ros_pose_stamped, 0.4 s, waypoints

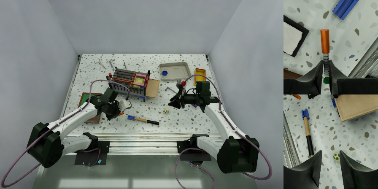R 235 -163 147, 30 85 -43, 88 -42 -23, 33. L 177 181 60, 15 -32 -94, -91 -42 -1, 10. Camera -113 11 860, 49 0 -87, 0 -100 0
right_pose: {position: {x: 0.2350, y: -0.1630, z: 0.1475}, orientation: {x: -0.746, y: -0.395, z: -0.394, w: 0.363}}
right_gripper: {position: 0.0334}
left_pose: {position: {x: 0.1767, y: 0.1805, z: 0.0605}, orientation: {x: 0.829, y: -0.530, z: 0.153, w: 0.094}}
left_gripper: {position: 0.0104}

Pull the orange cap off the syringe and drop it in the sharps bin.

right_pose: {position: {x: 0.2453, y: -0.1323, z: 0.1622}, orientation: {x: -0.742, y: -0.360, z: -0.362, w: 0.434}}
right_gripper: {position: 0.0342}
left_pose: {position: {x: 0.1967, y: 0.1231, z: 0.0900}, orientation: {x: 0.797, y: -0.542, z: 0.207, w: 0.167}}
left_gripper: {position: 0.0000}
